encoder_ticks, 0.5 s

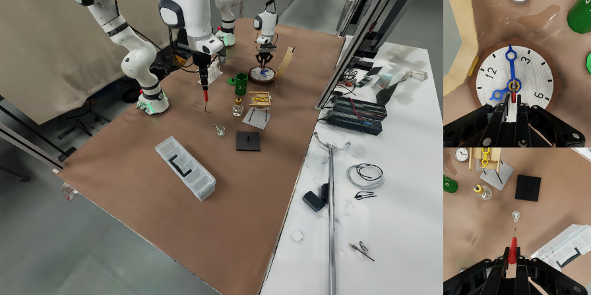R joints 15 -22 -20 -128 -7 108 -34, 447 -564 359, 0 0 -100, 57 -82 0, 16. L joints -20 23 -14 -126 3 156 25, 486 180 75, 7 -15 -99, -86 -51 1, 16. Camera 852 -1125 857, -29 49 -82, 88 48 -2
2223,1798,1825,594,1967,3275,1660,16,1817,2310,1886,613,2082,3825,2329,16

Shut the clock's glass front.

2223,1798,1825,594,1967,3275,1660,0,1824,2270,1876,617,2068,3783,2335,23
